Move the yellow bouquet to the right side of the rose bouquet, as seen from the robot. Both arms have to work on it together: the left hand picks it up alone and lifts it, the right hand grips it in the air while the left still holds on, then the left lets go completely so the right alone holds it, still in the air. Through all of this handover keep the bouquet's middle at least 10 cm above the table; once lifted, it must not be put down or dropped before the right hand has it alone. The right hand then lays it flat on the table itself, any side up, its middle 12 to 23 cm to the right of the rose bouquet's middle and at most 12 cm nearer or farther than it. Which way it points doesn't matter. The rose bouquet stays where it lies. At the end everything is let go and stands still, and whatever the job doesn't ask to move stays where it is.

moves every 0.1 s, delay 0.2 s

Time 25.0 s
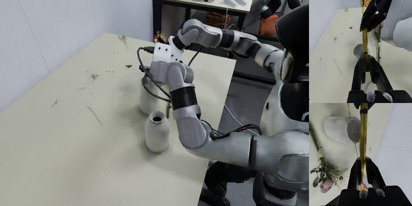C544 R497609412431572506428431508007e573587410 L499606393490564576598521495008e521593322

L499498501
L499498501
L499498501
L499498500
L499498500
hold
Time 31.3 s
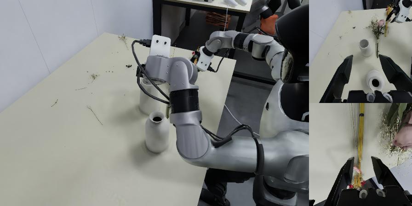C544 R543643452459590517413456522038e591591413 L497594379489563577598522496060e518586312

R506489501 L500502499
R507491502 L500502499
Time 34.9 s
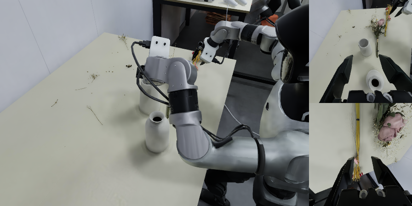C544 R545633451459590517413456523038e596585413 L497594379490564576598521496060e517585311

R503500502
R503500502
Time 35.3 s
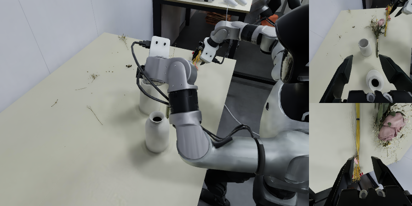C544 R545633451459590517413456523038e596585413 L497594379490564576598521496060e517585311

R503500502
R503500502
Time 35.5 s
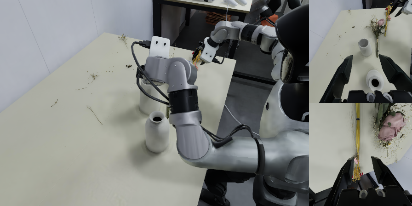C544 R545633451459590517413456523038e596585413 L497594379490564576598521496060e517585311

R502500502
done
